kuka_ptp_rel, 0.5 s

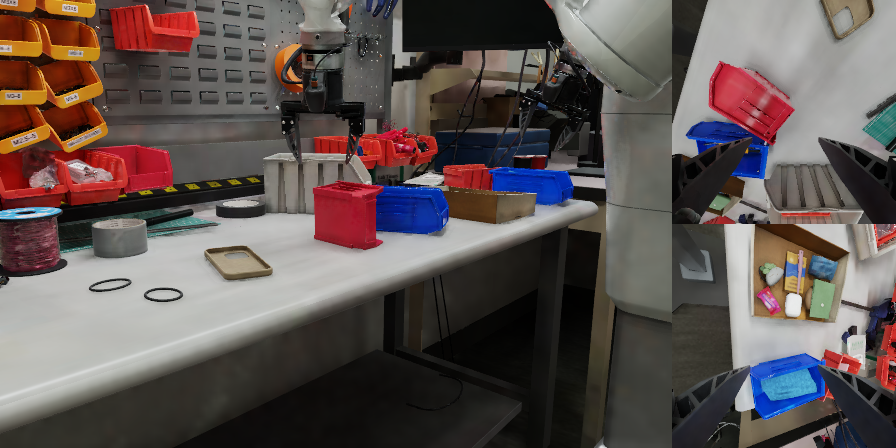R joints 96 -63 -130 -105 49 -25 39, 336 -499 161, 34 0 -94, 94 -2 34, 82. L joints -44 -89 66 -62 78 -43 55, 539 43 148, 12 -14 -98, 87 50 3, 82. Camera -127 840 239, 61 -76 -20, -78 -63 0

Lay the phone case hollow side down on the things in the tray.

R: GRIP(82.5)
L: PTP_REL {A1 -4.11, A2 14.27, A3 19.07, A4 -10.33, A5 -16.81, A6 -1.31, A7 -14.82}
L: GRIP(82.7)
